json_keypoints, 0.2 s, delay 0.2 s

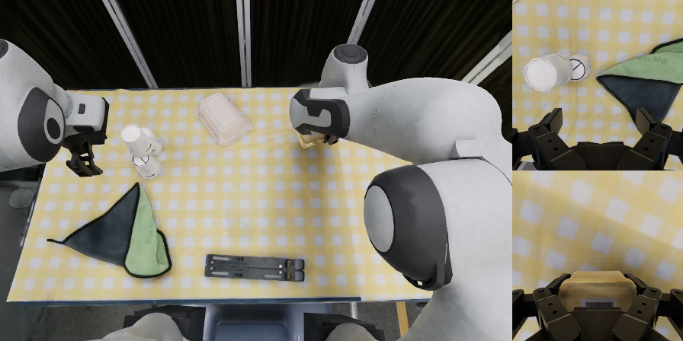R 607 -180 63, 0 0 -100, -89 -45 0, 63. L 423 379 236, 0 0 -100, -99 -12 0, 85. Camera 143 -7 879, 37 2 -93, 5 -100 0
{"right": {"points": [607.3, -180.1, 182.9, 643.7, -161.7, 62.7, 569.8, -198.8, 63.1]}, "left": {"points": [422.9, 379.5, 355.7, 371.0, 373.3, 235.6, 475.2, 385.7, 235.8]}}

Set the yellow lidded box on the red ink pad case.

{"right": {"points": [549.2, -243.3, 184.0, 568.8, -237.1, 63.8, 528.1, -249.3, 64.1]}, "left": {"points": [423.0, 379.5, 355.7, 371.0, 373.3, 235.6, 475.3, 385.7, 235.7]}}
